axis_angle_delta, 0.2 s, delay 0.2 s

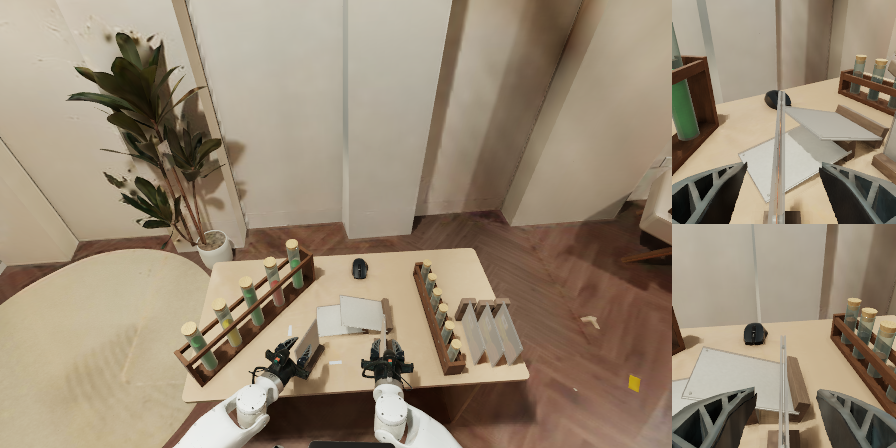R 451 -110 218, 95 -5 -32, -6 -100 -1, 45. L 458 152 176, 85 -43 -30, -46 -89 -1, 44. Camera -59 8 1243, 71 3 -71, 3 -100 -2

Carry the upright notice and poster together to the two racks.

right position: 3.1 -0.4 -4.1; rotation: -0.95 0.15 -0.28 0.7; gripper: 0.0
left position: 0.3 0.0 -0.1; rotation: -0.08 -0.32 0.94 0.4; gripper: 0.0
